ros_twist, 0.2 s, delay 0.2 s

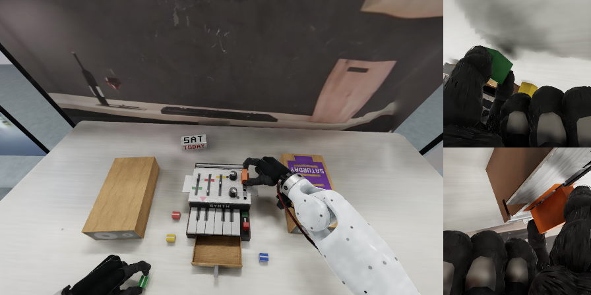R 504 -92 95, 5 84 -53, -100 6 0, 39, tips -10 -116 186, -13 -171 185, -4 -125 121, 9 -128 111, 20 -126 100. L 226 199 20, -15 -85 -50, 98 -18 0, 20, tips 5 124 184, -1 163 183, 1 124 124, 13 124 111, 23 124 101. Camera 162 -14 613, 67 1 -74, 1 -100 -1

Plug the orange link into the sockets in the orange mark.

right_twist: {linear: {x: 0.000, y: 0.000, z: 0.000}, angular: {x: 0.00, y: 0.00, z: 0.00}}
right_gripper: {position: 0.000}
right_thumb: {thumb_x: 0.000, thumb_y: 0.000, thumb_z: 0.000}
right_index: {index_x: 0.000, index_y: 0.000, index_z: 0.000}
right_middle: {middle_x: 0.000, middle_y: 0.000, middle_z: 0.000}
right_ring: {ring_x: 0.000, ring_y: 0.000, ring_z: 0.000}
right_little: {little_x: 0.000, little_y: 0.000, little_z: 0.000}
left_twist: {linear: {x: 0.000, y: -0.002, z: -0.001}, angular: {x: 0.00, y: 0.00, z: 0.00}}
left_gripper: {position: 0.041}
left_thumb: {thumb_x: 0.000, thumb_y: 0.000, thumb_z: 0.000}
left_index: {index_x: 0.000, index_y: 0.000, index_z: 0.000}
left_middle: {middle_x: 0.000, middle_y: 0.000, middle_z: 0.000}
left_ring: {ring_x: 0.000, ring_y: 0.000, ring_z: 0.000}
left_little: {little_x: 0.000, little_y: 0.000, little_z: 0.000}
